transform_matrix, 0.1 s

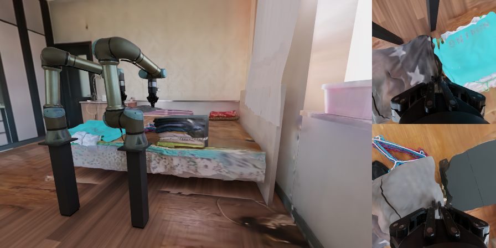R 465 -234 338, -1 0 -100, -37 -93 0, 11. L 510 99 356, 3 -1 -100, 37 93 0, 11. Camera -887 -803 438, 97 18 -18, 19 -98 0
right matrix: 0.930 -0.368 -0.009 0.465 -0.368 -0.930 0.004 -0.234 -0.009 0.000 -1.000 0.338; gripper: 0.011
left matrix: -0.927 0.373 0.028 0.510 0.373 0.928 -0.013 0.099 -0.031 -0.001 -1.000 0.356; gripper: 0.011

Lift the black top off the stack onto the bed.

right matrix: 0.930 -0.367 -0.009 0.465 -0.367 -0.930 0.004 -0.224 -0.010 -0.001 -1.000 0.332; gripper: 0.000
left matrix: -0.930 0.367 0.029 0.510 0.367 0.930 -0.013 0.110 -0.032 -0.001 -0.999 0.351; gripper: 0.000
